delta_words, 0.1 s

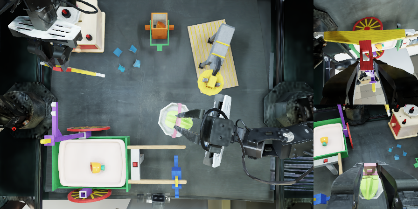R 48 550 -25, -85 50 16, 19 1 98, 18. L -247 566 111, -1 83 -56, 97 -13 -21, 22. Camera 852, -1 100 3, 100 1 0

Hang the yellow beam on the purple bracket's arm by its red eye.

R right 0 tipaway 0 close 13 L left 10 up 4 near 18 tipnear 8 ccw 9 tipleft 1 close 12
